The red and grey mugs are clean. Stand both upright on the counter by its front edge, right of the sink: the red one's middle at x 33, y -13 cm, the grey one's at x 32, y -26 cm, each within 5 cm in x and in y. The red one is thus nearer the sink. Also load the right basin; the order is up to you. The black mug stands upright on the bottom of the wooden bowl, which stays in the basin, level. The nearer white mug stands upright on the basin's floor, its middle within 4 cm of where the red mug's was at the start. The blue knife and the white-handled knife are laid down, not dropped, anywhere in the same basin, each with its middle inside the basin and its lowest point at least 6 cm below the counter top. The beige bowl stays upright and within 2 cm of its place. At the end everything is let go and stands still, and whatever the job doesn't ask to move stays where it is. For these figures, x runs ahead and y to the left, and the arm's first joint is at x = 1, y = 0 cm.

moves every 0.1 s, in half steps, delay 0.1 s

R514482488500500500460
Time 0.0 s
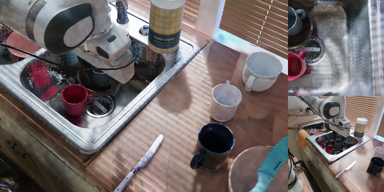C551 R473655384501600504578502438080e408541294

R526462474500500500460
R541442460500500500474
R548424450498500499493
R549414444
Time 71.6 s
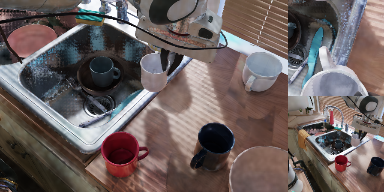C551 R514650392486599502594513468006e436547316

R404512528502488501494
R404512528502488501494
R403512529503488502494
R403512529503488502494
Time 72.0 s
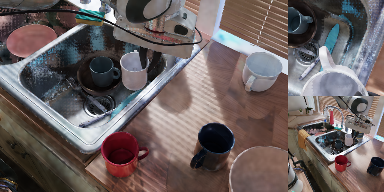C551 R500653397486599500596514475006e431546315

R403512529503488502494
R402510531503488502494
R402510531505488503494
R402510531505488503494
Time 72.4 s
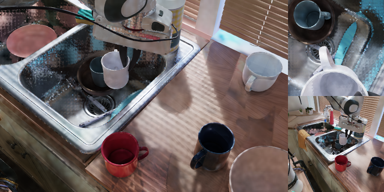C551 R487656401485599498597514482006e428545315

R402510531505488503494
R401514532505490506494
R401518532505490506494
R404526532505490506494
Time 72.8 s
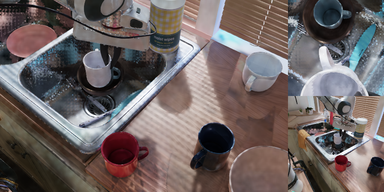C551 R473659406485599497598514490006e425544315

R407532530505490506494
R413544529504492505494
R417552530504492505494
R427566529503494507494
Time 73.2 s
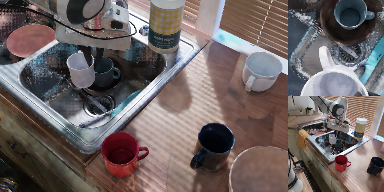C551 R461664410485599496599515497006e423544317

R435578530503494507494
R449590527503496507494
R457596526503498507494
R468602521503500507494
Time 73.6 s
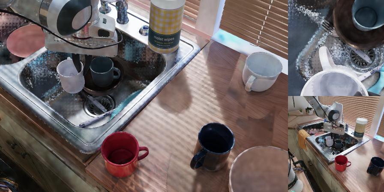C551 R452674412485599496599515501006e424546321

R476604517501500506494
R484604516
R489600512
R495576511
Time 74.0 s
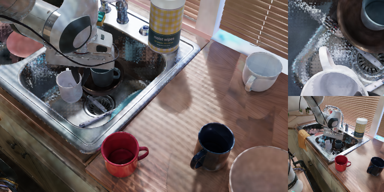C551 R448688414483599497599517502006e429550328

R497566508
R500554507
R503548510
R503542510
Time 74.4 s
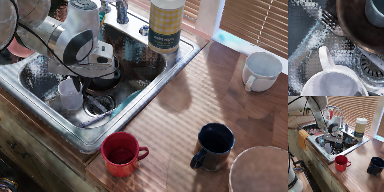C551 R447698414482598497598518502006e434553333

R503538510
R503534510
R503532510
R502530511
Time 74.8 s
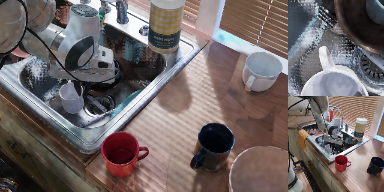C551 R447702413482598497598518502006e435555336

R502524511
R502524511
R505526511
R505524511
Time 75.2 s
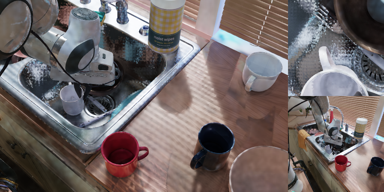C551 R447705413482598497598518502006e436557337

R505520511
R503516510
R502512511
R503510510
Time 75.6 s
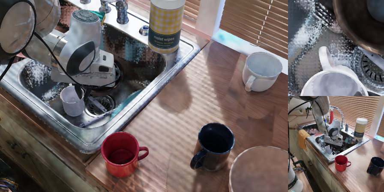C551 R447706413482598497598518502006e437557338

R503508510500500500540
R503508507499500502540
R500506503499500502530
R500506497499500502511
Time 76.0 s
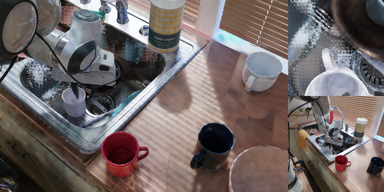C551 R448707415482598497598518502039e437558339

R499504494
R499502494
R498500496
hold
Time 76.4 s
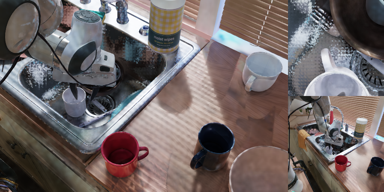C551 R448708415482598497598518502045e437559340

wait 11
R498464499
R500432500500502500500
R501410506501514498500
R503398512501528498500
R503414520502542497500
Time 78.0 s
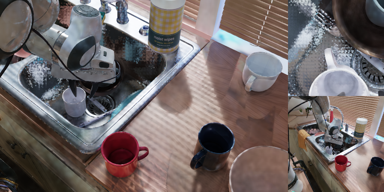C551 R448702415482598496598518500045e436556337

R502438521501550498500
R499464522501556498500
R498482523501558498500
R499490526501560498500
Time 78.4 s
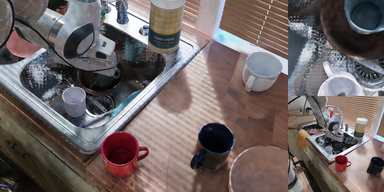C551 R449693418483599500596516478045e432553333

R503490534502560497500
R506492536503560495500
R507492539503560495500
R507492542503560495500
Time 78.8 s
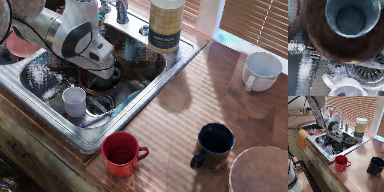C551 R449693421485599503586514452045e431553333

R509492543503560495500
R510494544502560497500
R512496545502560497500
R514498546502560497500
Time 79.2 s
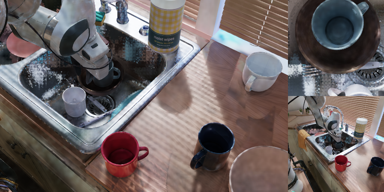C551 R449691425488599507569513429045e429553334

R515502548502558494500
R515504548502558494500
R515506548502558494500
R517506549502558494500
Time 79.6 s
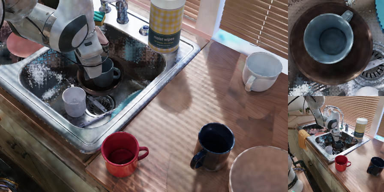C551 R450690428492599509546512412045e428553336

R517506549500556493500
R520506548500556493500
R518506547499556494500
R518506547499556494500
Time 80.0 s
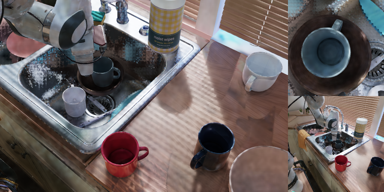C551 R451690433496599509520510403045e426554339

R518508547499556494500
R517514539499544494500
R514520529498530496500
R514524522498520496500
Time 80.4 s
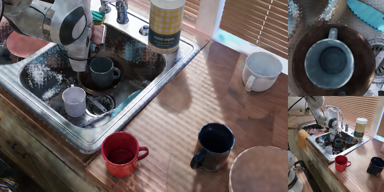C551 R452690437499600510495510401045e425556342

R514526518498516496500
R514526518498514496500
R513524519499512494500
R510520520501510496500
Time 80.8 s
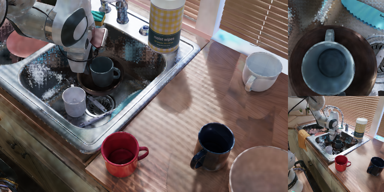C551 R452693437499600508488508401045e425558344

R510514520501506496500
R512508518502504494500
R512504518503504495500
R510504517503504495500
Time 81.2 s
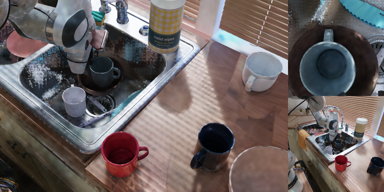C551 R452695438499600508487507401045e425559345

R510504517503504495500
R510504514
R506506512
R503504507
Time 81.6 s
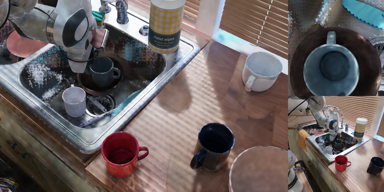C551 R453695439501600509485509401045e425559346

R502502504
R500500500
hold
R500498497
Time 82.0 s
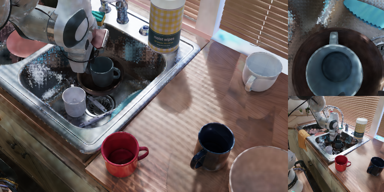C551 R453696440502600509485509402045e425560347

R500498497
R500498497
R500498497
R500498497
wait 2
R521510495
R543524491
R547542492
R545558495
R530560499
R514556505
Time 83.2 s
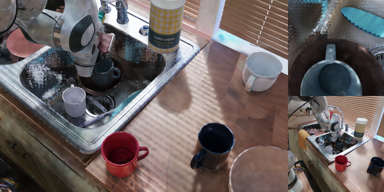C551 R459700438503600509484509402045e427562348

R503538510
R500520510
R500508510
R500502510
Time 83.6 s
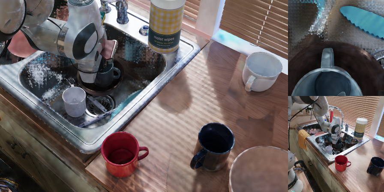C551 R461705438503600508484509402045e428565351

R499502509
R498504506
R497504505500498503460
R498506503499500504460
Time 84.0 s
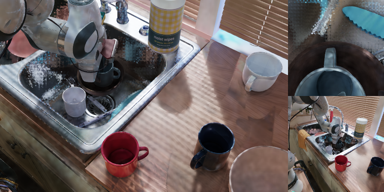C551 R461705439503600509485509402039e428565352

R498504503500500503468
R499504502499500502487
R502506494497502500494
R502506494497502500493
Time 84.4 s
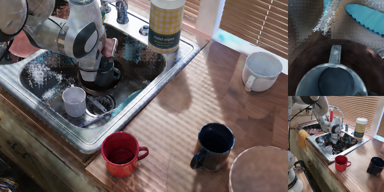C551 R460705440502599510486510402007e429565352

R502506494497502500493
R502478494
R500448493
R501408491
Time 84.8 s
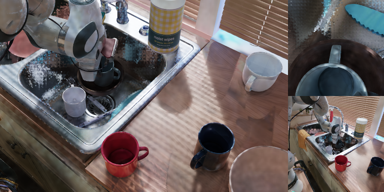C551 R460705440502600509485509402007e428565351

R500370493
R497334493
R495356494
R493352490
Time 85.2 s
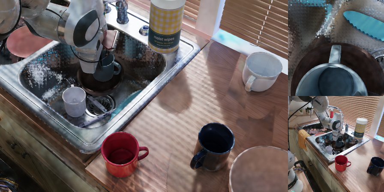C551 R461694440500600507485507401007e428561347

R492366487
R492370484
R493398485
R495424487502500494493
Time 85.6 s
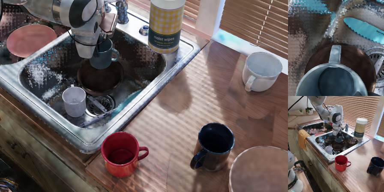C551 R461679440499600508484508402007e426555340

R497450490502500494493
R497466490502500494493
R497472490500500493493
R497472490500500493493
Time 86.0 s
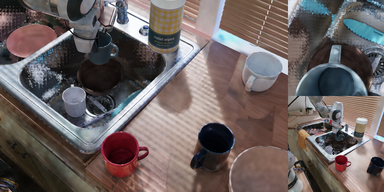C551 R460674439499600508485508402007e425553337

R497472490502500494493
R494474491
R497480490
R499490492
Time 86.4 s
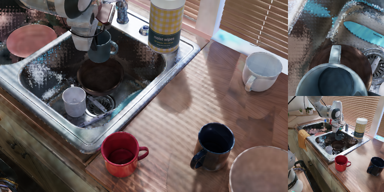C551 R460671439501600509485509401007e424552335

R501500496
R502506501
R502508504
R503506507
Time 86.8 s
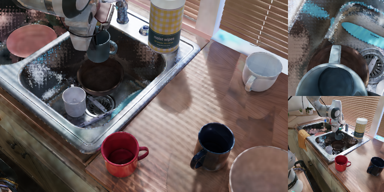C551 R460670437502600509485509402007e423551333

R501506508
R503504510
R503504510
R503504510
R503504510
R503504510
R503502510
R503502507
R502500504
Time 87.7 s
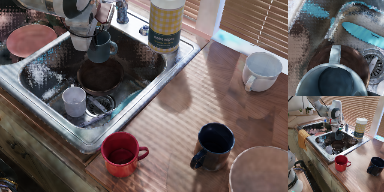C551 R460671438502600508485509402007e423551334

hold
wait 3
R502464494
R503430490
R506404475
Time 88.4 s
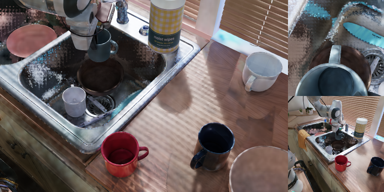C551 R460670439502600509485509402007e423551334

R510386455
R514390432
R519404415
R522428400
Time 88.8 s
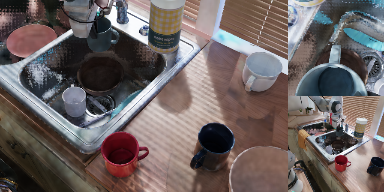C551 R462656437502599510484510402007e422548327

R522448390
R522466383
R520474382
R519478381499494502493
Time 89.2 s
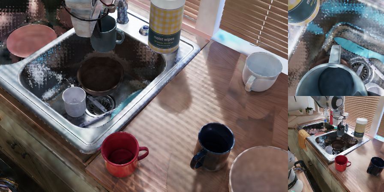C551 R468648426503600510483510402007e421544316

R519478381499494502493
R518476382
R516474381
R515474383
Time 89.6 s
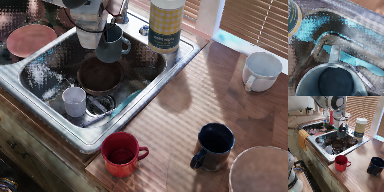C551 R473646412503600509483509402007e419542306

R515474383
R514476384
R514476384
R514478387
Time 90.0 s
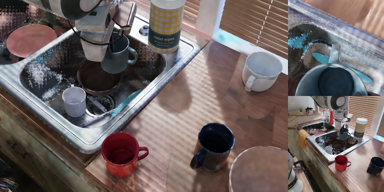C551 R478643398503600509483509402007e417541296

R513478389
R513478389
R512476390
R510476389500494503493
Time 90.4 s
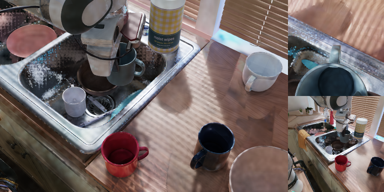C551 R483641385503600508483509402007e414541287

R509476391500494503493
R509478394502494501493
R508478395502494501493
R508480395503494502493
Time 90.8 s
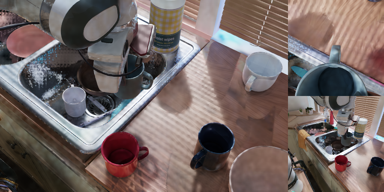C551 R488638371503600508482508402007e410543279

R507480397503494502493
R507478397503494502493
R508478400502494501493
R506478401502494501493
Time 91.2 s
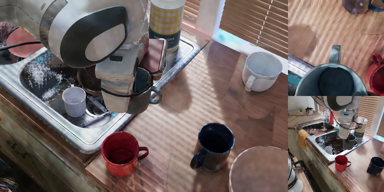C551 R493636357503600508482508402007e406544272

R506480401503492502493
R505480403503492502493
R507482404503492502493
R506482406503494502493
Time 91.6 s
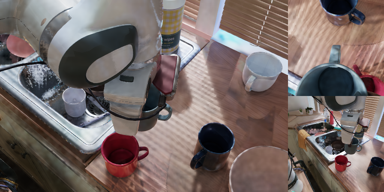C551 R498633343502600507482508402007e402546267

R507480407504494501493
R507484407504494501493
R509486408504492501493
R509498411502492501493
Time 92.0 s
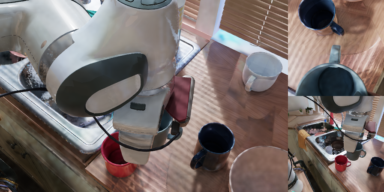C551 R502632329503600508482508402007e398548264

R510506414502492501493
R508524420502492501493
R508536427503492502493
R506556440503492502493
